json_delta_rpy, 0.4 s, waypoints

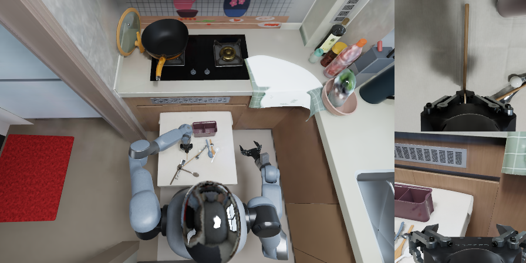R 424 -330 201, 80 22 -56, 26 -96 0, 103. L 409 91 28, -24 0 -97, 0 -100 0, 5. Camera 64 31 1416, 35 -2 -94, -3 -100 1

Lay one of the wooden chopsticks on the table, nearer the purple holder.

{"left": {"position": {"x": 5.0, "y": 0.1, "z": -12.4}, "rotation": {"roll": 0.1, "pitch": -0.2, "yaw": -0.2}, "grip": 0.00}}
